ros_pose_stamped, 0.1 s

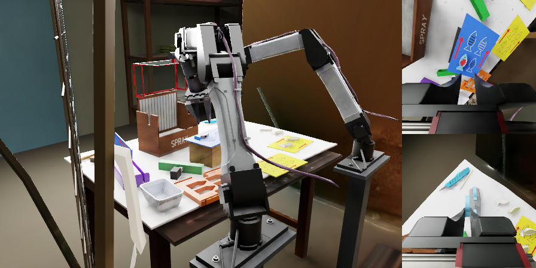R 519 -257 139, 56 -61 -56, -77 -64 -7, 11. L 358 66 156, 3 -40 -92, -87 -47 17, 33. Camera -345 777 427, 68 -67 -31, -71 -71 -1
right_pose: {position: {x: 0.5188, y: -0.2569, z: 0.1388}, orientation: {x: 0.793, y: -0.390, z: 0.436, w: 0.170}}
right_gripper: {position: 0.0113}
left_pose: {position: {x: 0.3583, y: 0.0656, z: 0.1557}, orientation: {x: 0.850, y: -0.487, z: 0.114, w: 0.168}}
left_gripper: {position: 0.0326}

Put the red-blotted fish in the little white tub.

right_pose: {position: {x: 0.5158, y: -0.2596, z: 0.1261}, orientation: {x: 0.798, y: -0.387, z: 0.426, w: 0.177}}
right_gripper: {position: 0.0000}
left_pose: {position: {x: 0.3631, y: 0.0572, z: 0.1433}, orientation: {x: 0.790, y: -0.583, z: 0.129, w: 0.136}}
left_gripper: {position: 0.0315}
